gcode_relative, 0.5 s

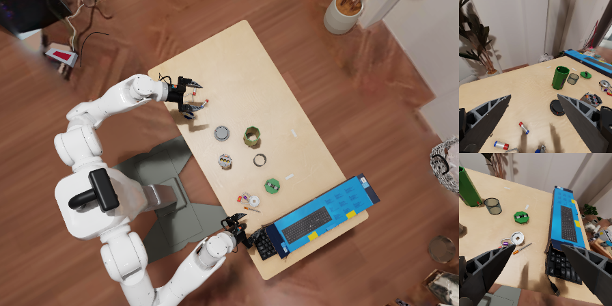R 415 -319 156, 70 4 -71, 26 -94 21, 83. L 451 255 231, 79 -33 -51, -39 -92 -1, 83. Camera 388 -162 1407, 6 12 -99, 90 -43 0

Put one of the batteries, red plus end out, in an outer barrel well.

T1 G91 G1 X3.7 Y25.9 Z-20.4 A1.4 B12.8 C0.6 S83.2
T2 G91 G1 X-24.2 Y22.6 Z-34.4 A4.9 B11.7 C1.4 S83.2
